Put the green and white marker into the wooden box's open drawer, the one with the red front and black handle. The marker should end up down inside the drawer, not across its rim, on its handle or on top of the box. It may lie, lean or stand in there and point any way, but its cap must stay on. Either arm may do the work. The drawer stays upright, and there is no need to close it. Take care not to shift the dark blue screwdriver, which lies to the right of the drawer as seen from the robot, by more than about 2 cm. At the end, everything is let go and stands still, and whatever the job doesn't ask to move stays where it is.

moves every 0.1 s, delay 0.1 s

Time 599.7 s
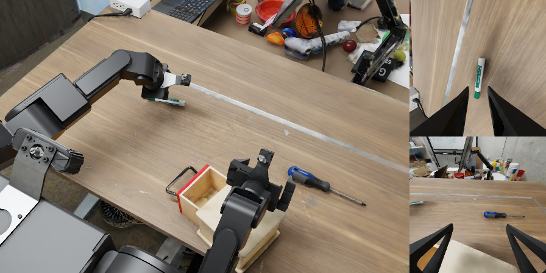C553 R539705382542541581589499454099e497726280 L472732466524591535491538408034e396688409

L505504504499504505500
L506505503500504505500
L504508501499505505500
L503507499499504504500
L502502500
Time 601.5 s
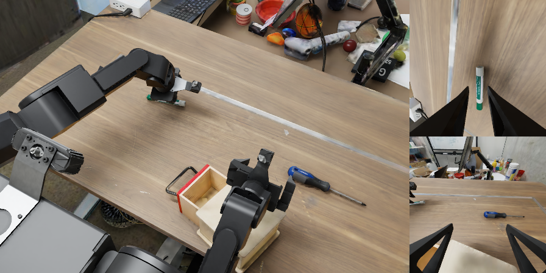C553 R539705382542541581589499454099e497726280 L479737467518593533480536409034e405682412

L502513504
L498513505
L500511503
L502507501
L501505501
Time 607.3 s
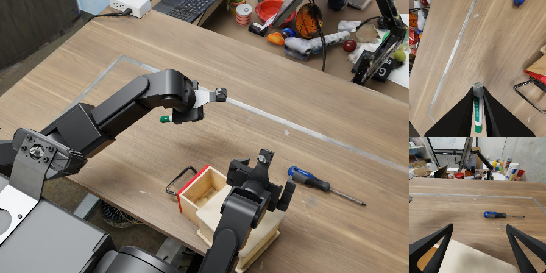C553 R539705382542541581589499454099e497726280 L500710425537588528502530404016e410699398

L515477476504500495500
L509476492506501496500
L510479493504500496500e504485512
L510481492503499497500e506483513
L509480491504501497500
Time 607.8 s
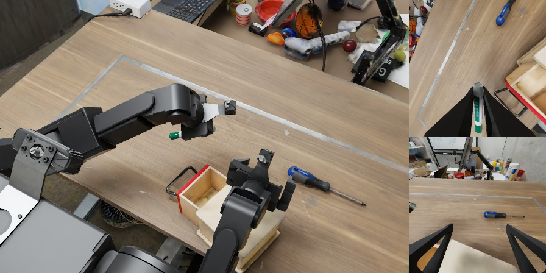C553 R539705382542541581589499454099e497726280 L505707412541587527505528404016e412697400

L507481496503499497500
L508484495503500497500e505485511
L507484497504501498500
L506483500504500498500
L505485501503499497500
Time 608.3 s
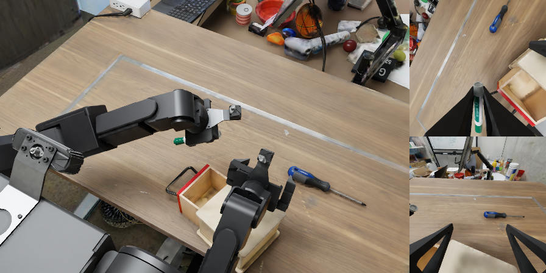C553 R539705382542541581589499454099e497726280 L508705407543586528506528404016e413693402

L506485499503500497500e502479515
L506486498503500497500e502476518
L502485504506501499500
L500487509505499499500
L501489507504500499500
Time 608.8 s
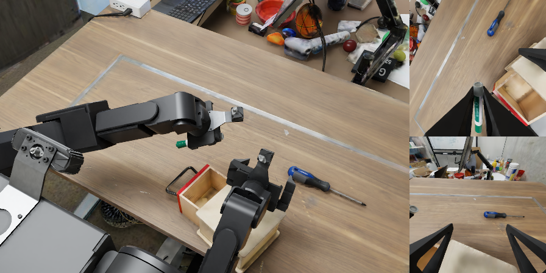C553 R539705382542541581589499454099e497726280 L509704404545585527507527404016e414689405

L502488507504500499500
L502488508503499499500
L502488508503499498500
L501490506503500499500
L500494504
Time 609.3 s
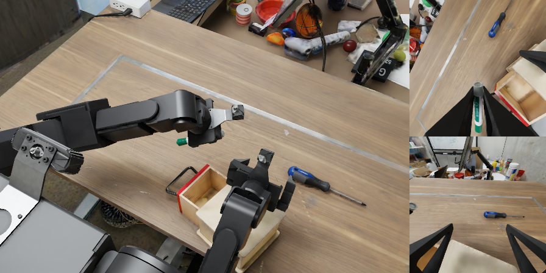C553 R539705382542541581589499454099e497726280 L510702405545584529507529405016e414688406

L500497503
L500499502
hold
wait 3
L501495496499497495500
L503490491498495490500
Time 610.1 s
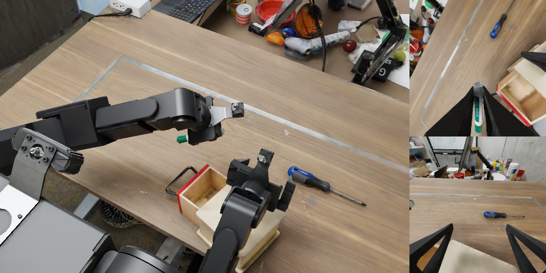C553 R539705382542541581589499454099e497726280 L510700406546583531509530405016e414688406

L504488481496495485500
L503491477494494482500e494515491
L502493472493495482500e494516489
L500491472496497484500
L498495475494495483500
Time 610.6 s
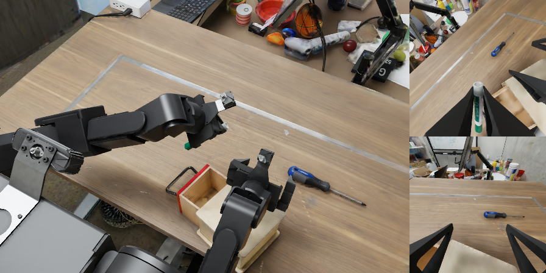C553 R539705382542541581589499454099e497726280 L512691402564568536529522407016e413693403

L498499473493495483500
L499497473493495482500
L499497473493495482500
L496503475493494482500e492530466
L494509477493494482500
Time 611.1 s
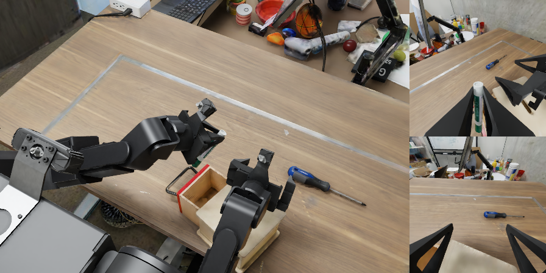C553 R539705382542541581589499454099e497726280 L510689394578547541545504411016e409706391

L491519479494495485500
L490527480493496486500
L493536484495498493500
L496541487495500500500
L498541492497500503500
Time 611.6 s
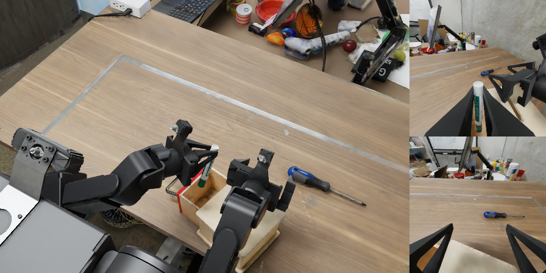C553 R539705382542541581589499454099e497726280 L507696388584528546551488415016e401717376

L498532493497500504500
L498529492496501503500
L499524493497501501500
L497528494497500503500
L497527494497500503500
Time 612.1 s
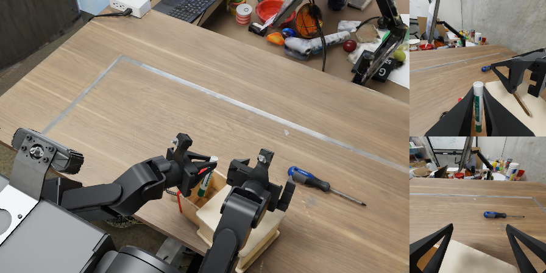C553 R539705382542541581589499454099e497726280 L506705387584529547551488415016e397719372

L498523493497501502500e493506487
L498520493497501502500
L497519495496499502500
L498516498497499501500
L498516498497499501500
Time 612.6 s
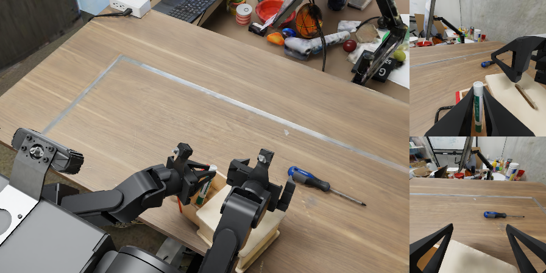C553 R539705382542541581589499454099e497726280 L506711385584529546551489414016e395721370

L498517497496500502500
L498514497497500502500
L497510498
L497509498
L497509498
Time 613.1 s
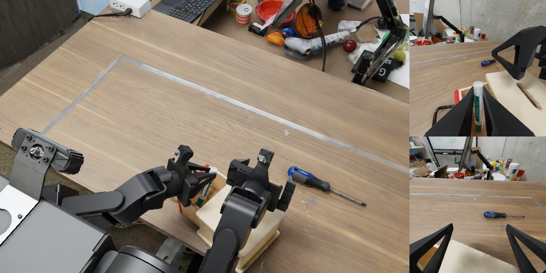C553 R539705382542541581589499454099e497726280 L507713385584530545550488414016e394721369

L497509498
L498507499
L499504500
hold
hold
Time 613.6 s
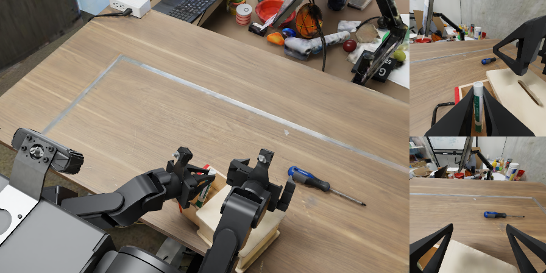C553 R539705382542541581589499454099e497726280 L506715385583531545551488415016e394721368

hold
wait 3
L500500500500500500521
L500500500500500500521
L500500500500500500513
hold
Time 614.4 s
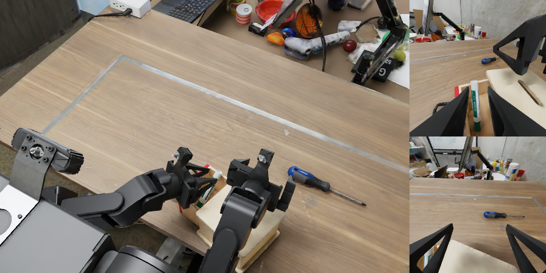C553 R539705382542541581589499454099e497726280 L506715385583532545551487415035e393721368

hold
hold
L495493497
L490486494
L484470490
L481458487501501497500
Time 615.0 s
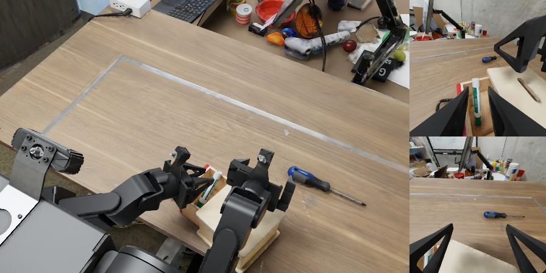C553 R539705382542541581589499454099e497726280 L503714384582534545552487416035e392721368

L481451485501501496500
L482451484501501497500
L491466488501502496500
L500479494502502495500
L502493497
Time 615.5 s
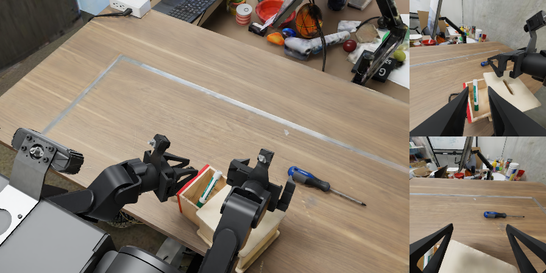C553 R539705382542541581589499454099e497726280 L495699380583533546552486416035e391721368

L502495498
L502495497
L502495498
L502496499
L501496500
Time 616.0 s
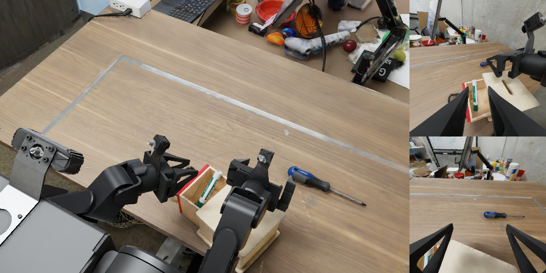C553 R539705382542541581589499454099e497726280 L495698379583533545552486416035e391721368

L501496500
L501497500
L501497500
hold
hold
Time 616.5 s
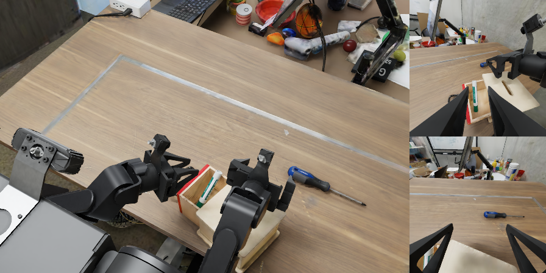C553 R539705382542541581589499454099e497726280 L495698380583532545551486415035e392721369

hold
hold
hold
hold
hold
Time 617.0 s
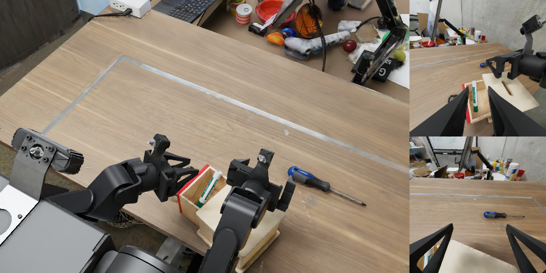C553 R539705382542541581589499454099e497726280 L495698380583532545551486415035e392721369

hold
hold
hold
hold
hold
